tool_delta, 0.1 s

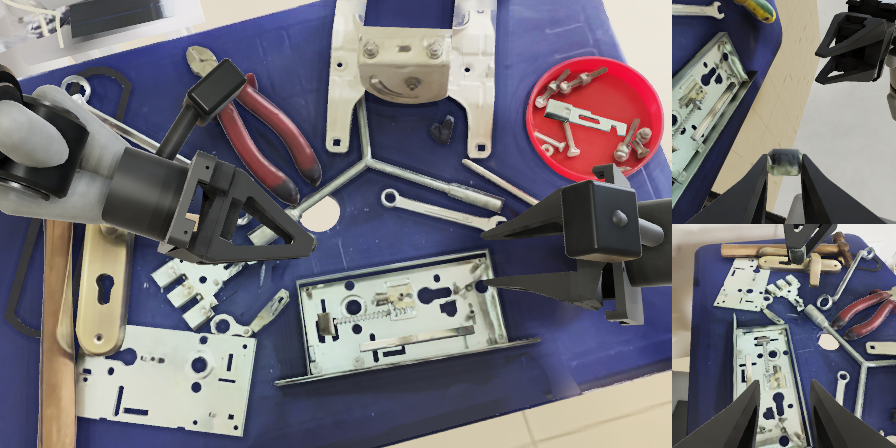R 89 521 117, -88 47 2, 0 -5 100, 32. L -64 514 128, 89 39 -24, 36 -92 -16, 21. Camera 674, -6 96 27, 100 6 0

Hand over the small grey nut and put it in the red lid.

R510506483498519505501 L509513524482508497479
